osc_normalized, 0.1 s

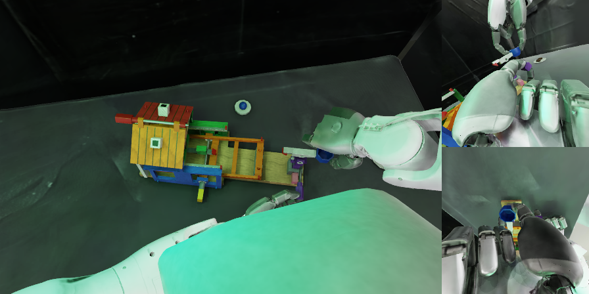R 406 -218 130, 12 -22 -97, -89 -45 -1, 34, tips -48 -73 199, -46 -118 200, -25 -78 97, -5 -81 92, 14 -86 82. L 333 -142 92, 28 -89 37, -18 -43 -89, 13, tips -43 83 192, -43 105 193, -27 76 99, -5 78 94, 13 84 84. Camera 159 60 799, 41 -7 -91, -17 -98 0

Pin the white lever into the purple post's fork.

[-0.001, 0.001, -0.011, 0.000, 0.000, 0.000, 0.65, 0.000, 0.000, 0.000, 0.000, 0.000, 0.000, 0.000, 0.000, 0.000, 0.000, 0.000, 0.000, 0.000, 0.000, 0.000, 0.000, 0.000, 0.000, 0.000, 0.000, 0.000, 1.00, 0.000, 0.000, 0.000, 0.000, 0.000, 0.000, 0.000, 0.000, 0.000, 0.000, 0.000, 0.000, 0.000, 0.000, 0.000]
